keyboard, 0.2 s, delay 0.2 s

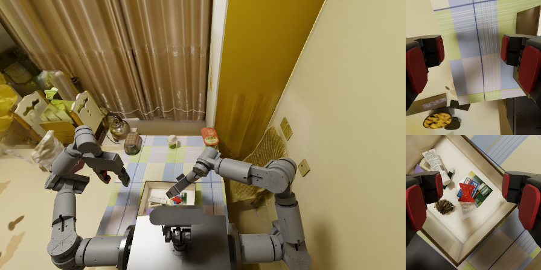R -116 1026 476, -28 92 27, 73 3 68, 106. L -490 1028 511, 0 100 -1, 98 0 -18, 106. Camera 1695, 2 75 66, 100 -3 0

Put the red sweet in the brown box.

esc
